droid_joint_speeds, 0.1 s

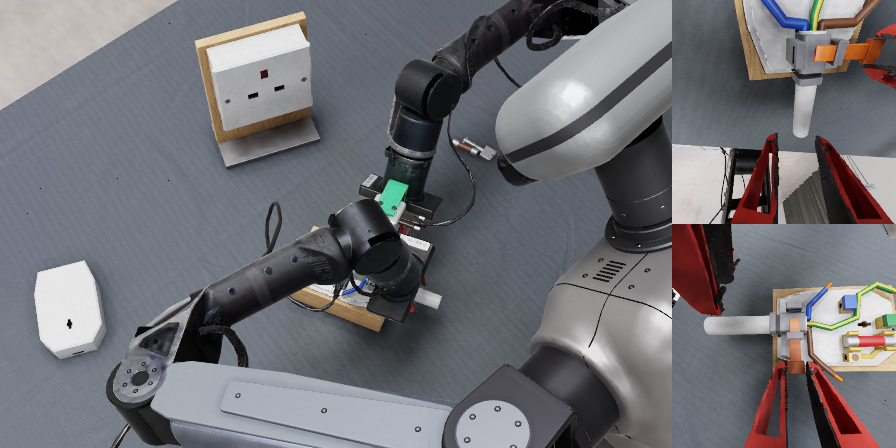R joints 23 159 -71 -3 -60 -29, 325 31 88, -25 49 -83, 91 40 -4, 14. L joints -22 148 -41 19 76 -127, 242 66 107, -11 -33 -94, 38 -89 27, 30. Camera -28 461 1132, 36 -33 -87, -68 -73 0

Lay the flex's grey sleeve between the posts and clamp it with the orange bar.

[0.00, 0.00, 0.00, 0.00, 0.00, 0.00, 1.00, 0.02, -0.05, 0.10, 0.03, 0.02, -0.05, 0.69]
